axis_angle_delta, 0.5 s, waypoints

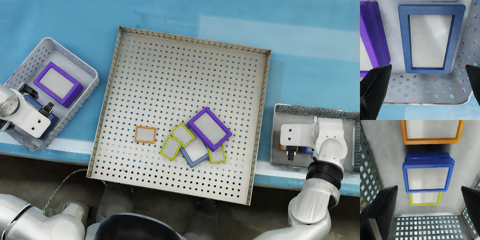R 339 -326 50, 8 -20 -98, 99 15 4, 67. L 227 373 81, 5 13 -99, -93 38 0, 78. Camera 135 -35 966, 19 5 -98, 25 -97 0

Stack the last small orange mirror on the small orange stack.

right position: 0.0 0.1 3.1; rotation: -0.65 0.08 -0.75 0.1; gripper: 6.7
left position: 0.0 0.0 0.0; rotation: 0.59 0.12 0.80 0.1; gripper: 7.8
